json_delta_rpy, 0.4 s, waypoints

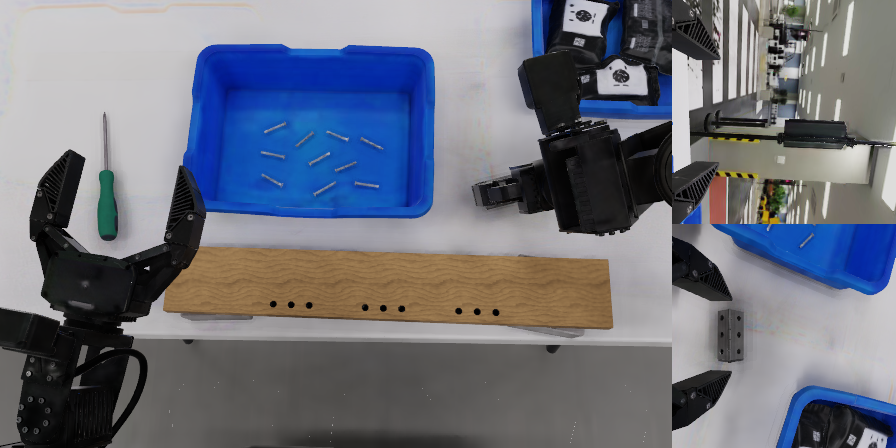R 456 -169 54, 33 9 -94, 27 -96 0, 79. L 396 231 300, 98 -15 10, -15 -99 5, 104. Camera 152 5 854, 29 6 -95, 4 -100 -5

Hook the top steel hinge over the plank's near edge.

{"right": {"position": {"x": 3.3, "y": 2.9, "z": -10.2}, "grip": 0.75}}
